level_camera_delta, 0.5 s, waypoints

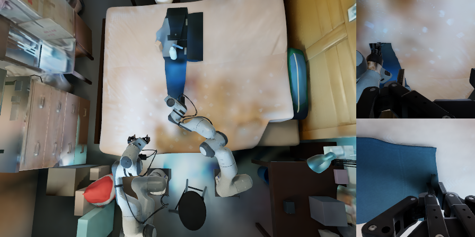R -171 1706 392, 1 99 13, -2 13 -99, 10. L -381 1316 89, -1 86 50, -100 -4 4, 88. Camera 1721, -8 98 16, 100 8 0

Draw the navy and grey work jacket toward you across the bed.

R505490455500500500490 L506515530496505501500
